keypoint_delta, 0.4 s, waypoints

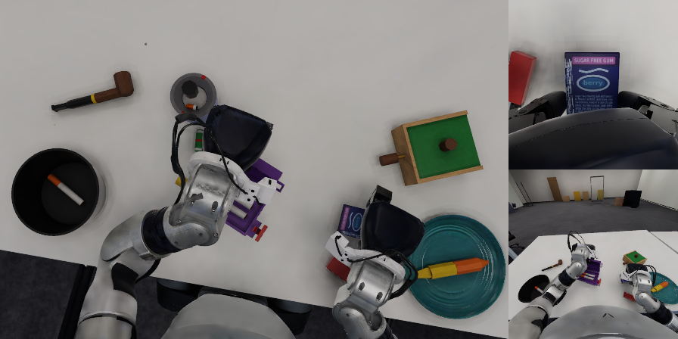R 193 706 -22, -6 100 2, 25 -1 97, 49, tips -21 51 120, -23 115 120, -53 46 56. L -9 625 82, 6 99 -14, 55 8 83, 3, tips 4 79 120, 10 98 119, 51 52 62. Camera 751, 0 99 10, 100 0 0

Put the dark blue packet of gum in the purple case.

R488496512541499542511500451i500500500 L445463502516497496522499503t500499500i500500500
